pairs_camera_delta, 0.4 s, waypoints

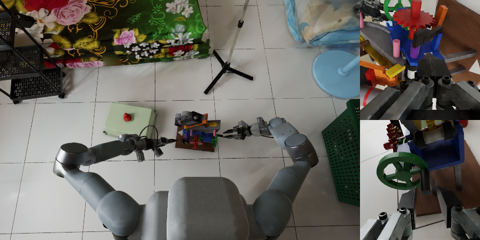R 263 88 1409, -88 19 44, 10 -82 56, 27. L -25 118 1375, 88 -6 47, -41 38 83, 0. Camera 1515, 0 -32 -95

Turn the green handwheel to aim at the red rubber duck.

R: position x=-19 y=+3 z=+10 rotation rx=+0.1 ry=+0.0 rz=+0.2 grip=-1 | L: position x=+0 y=+0 z=+0 rotation rx=+0.0 ry=+0.1 rz=+0.0
